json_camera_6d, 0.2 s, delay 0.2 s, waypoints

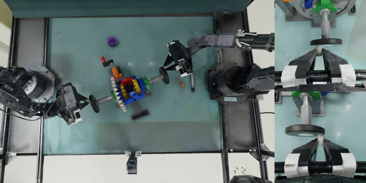R 132 -110 734, -59 35 73, -39 -91 12, 12. L -215 41 680, 53 -8 84, 36 92 -14, 12. Camera 797, 2 -16 -99
{"right": {"position": [0.132, -0.110, 0.734], "rotation": [-0.710, 0.217, -0.670, -0.391, -0.913, 0.119], "gripper": 0.012}, "left": {"position": [-0.215, 0.041, 0.680], "rotation": [0.765, -0.379, -0.521, 0.360, 0.922, -0.141], "gripper": 0.012}}

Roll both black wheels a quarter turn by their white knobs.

{"right": {"position": [0.136, -0.100, 0.751], "rotation": [-0.723, 0.206, -0.659, -0.383, -0.914, 0.134], "gripper": 0.010}, "left": {"position": [-0.219, 0.032, 0.695], "rotation": [0.757, -0.399, -0.518, 0.384, 0.912, -0.141], "gripper": 0.009}}
